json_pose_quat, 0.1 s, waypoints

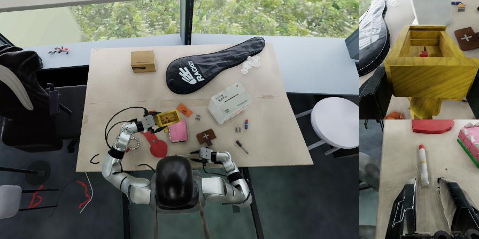R 157 -84 22, 13 91 -39, 99 -15 -1, 24. L 314 52 161, 33 -88 -35, -94 -27 -23, 62. Camera 3 -15 1039, 33 -2 -94, -6 -100 0
{"right": {"position": [0.157, -0.084, 0.022], "rotation": [0.365, -0.632, -0.541, -0.417], "gripper": 0.024}, "left": {"position": [0.314, 0.052, 0.161], "rotation": [0.264, 0.614, -0.545, 0.506], "gripper": 0.062}}

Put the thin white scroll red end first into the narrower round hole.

{"right": {"position": [0.159, -0.066, 0.007], "rotation": [0.360, -0.637, -0.543, -0.412], "gripper": 0.025}, "left": {"position": [0.314, 0.052, 0.160], "rotation": [0.263, 0.613, -0.547, 0.506], "gripper": 0.021}}
